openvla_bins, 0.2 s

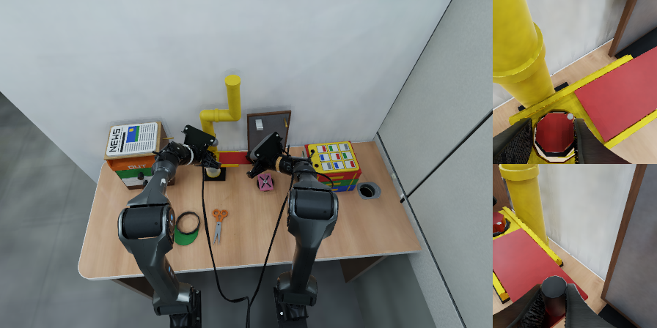R 16 -29 977, -66 -20 73, 65 -64 41, 17. L -130 -29 976, 35 -3 94, 86 40 -31, 33. Camera 916, -2 -55 -83

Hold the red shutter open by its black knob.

128 128 128 128 128 128 28 128 128 128 129 129 127 108
